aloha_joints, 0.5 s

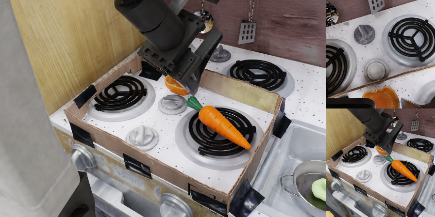R joints 18 96 52 -16 19 31, 351 76 26, 56 -17 -81, -32 -95 -3, 74. Camera -20 -160 340, 61 45 -65, 55 -83 -7
[0.307, 1.668, 0.913, -0.278, 0.331, 0.548, 1.00]

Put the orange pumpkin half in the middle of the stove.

[0.306, 1.568, 1.071, -0.498, 0.331, 0.548, 1.00]
